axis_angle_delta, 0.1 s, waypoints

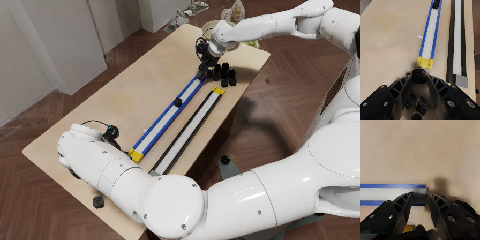R 571 -284 39, 37 3 -93, 7 -100 0, 33. L 527 300 87, 12 -42 -90, -96 -29 0, 31. Camera 117 498 799, 37 -50 -78, -80 -60 0

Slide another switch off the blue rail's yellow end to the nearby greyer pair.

right position: 0.0 0.0 0.0; rotation: -0.77 -0.41 0.49 0.3; gripper: 1.9
left position: -0.1 3.2 -0.2; rotation: 0.00 0.00 1.00 7.6; gripper: 0.0
